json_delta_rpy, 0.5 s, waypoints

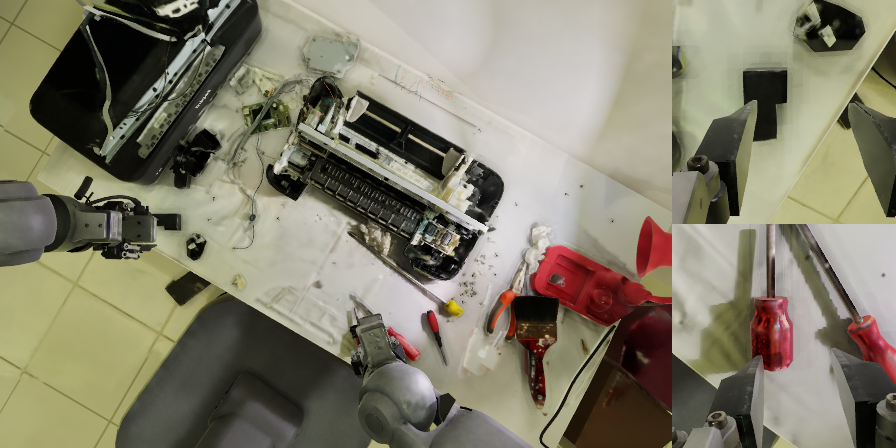R 249 -76 54, 1 5 -100, 82 -57 -2, 36. L 189 376 119, 10 -15 -98, -82 -57 0, 45. Camera 360 93 928, 4 3 -100, 58 -81 1

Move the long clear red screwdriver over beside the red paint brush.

{"right": {"position": {"x": 30.6, "y": -63.4, "z": 13.1}, "rotation": {"roll": 6.7, "pitch": -6.1, "yaw": 24.8}, "grip": 0.50}, "left": {"rotation": {"roll": 0.1, "pitch": 0.0, "yaw": 0.0}, "grip": 0.53}}
